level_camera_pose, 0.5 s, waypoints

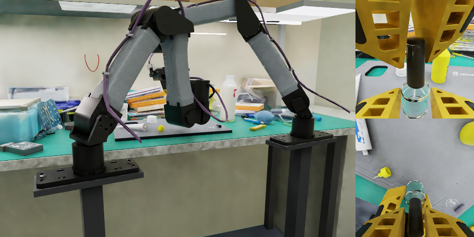R -16 103 969, 0 100 0, 66 0 75, 16. L -8 149 959, -40 2 91, 91 -1 41, 27. Camera 238, 0 19 98, 100 1 0
R496526492500600500566500575016 L498537490460502591591499541027

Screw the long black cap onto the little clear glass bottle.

R497526492500600500592500538002 L498538490459502591591500541019
